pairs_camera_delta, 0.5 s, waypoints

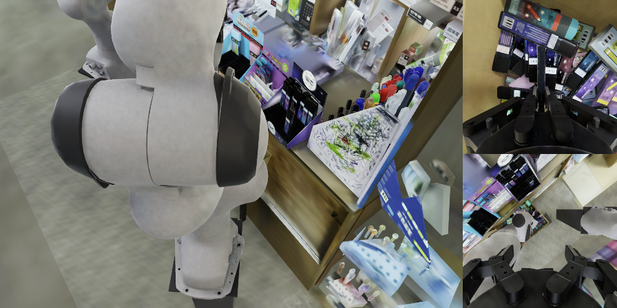R -24 -286 815, 1 61 80, -8 79 -60, 85. L -17 22 1392, -3 63 78, -78 -50 37, 11. Camera 925, 0 -58 -81

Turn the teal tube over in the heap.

R: position x=+0 y=+0 z=+0 | L: position x=-7 y=+2 z=-10 rotation rx=-1.6 ry=-1.6 rz=+0.9 grip=-11
